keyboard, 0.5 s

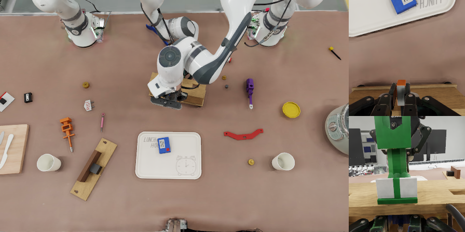R -3 972 494, -22 12 -97, -97 0 23, 26. L -27 916 401, 0 100 2, -97 0 24, 13. Camera 1050, -2 94 33, 100 2 0

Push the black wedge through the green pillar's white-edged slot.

R> r2 s1 x26 L> d1 w2 x13
